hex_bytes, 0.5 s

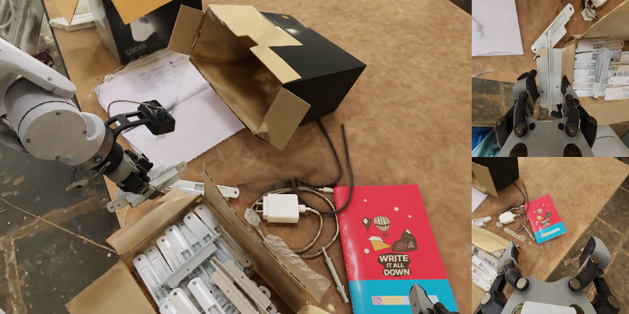R 270 454 117, 32 57 75, 92 -2 -38, 121. L -162 589 369, 34 93 16, 62 -9 -78, 43. Camera 714, 0 81 59, 100 0 0

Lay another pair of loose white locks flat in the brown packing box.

800800800800800800000731A8682183A811755FFF
